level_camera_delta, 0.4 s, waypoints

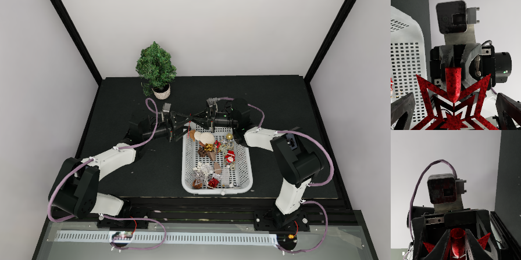R -38 717 513, -99 1 12, 1 100 -2, 13. L -52 715 485, 94 10 32, 12 -99 -5, 73. Camera 941, -3 84 54, 100 4 0

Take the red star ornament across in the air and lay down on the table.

R500500500500500500487 L501502500500500501495
